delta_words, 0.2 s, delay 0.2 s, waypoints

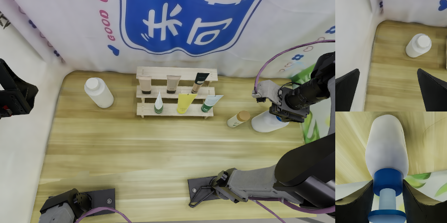R 424 527 173, -1 100 -1, 29 1 96, 40. L -310 348 157, -8 55 83, 99 -1 10, 87. Camera 663, 6 95 31, 100 -6 0

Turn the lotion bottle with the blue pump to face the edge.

R left 2 up 24 away 8 tipaway 2 cw 21 tipright 1 close 14 L right 0 open 1
